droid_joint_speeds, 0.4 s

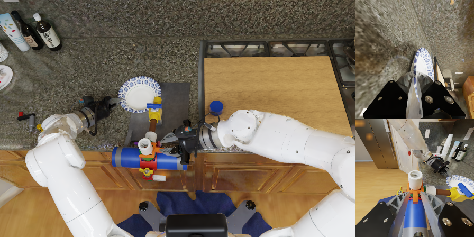R joints 59 -61 -61 -119 113 -11 30, 347 103 202, 7 86 -50, 100 -7 1, 23. L joints 151 61 -73 -71 168 28 -54, 629 306 57, 71 -54 -46, 16 -52 84, 7. Camera -12 0 1031, 49 6 -87, 0 -100 -7

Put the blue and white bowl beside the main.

[0.00, 0.00, 0.00, 0.00, 0.00, 0.00, 0.00, 0.73, -0.10, 0.26, 0.03, -0.36, -0.23, -0.20, 0.02, 1.00]
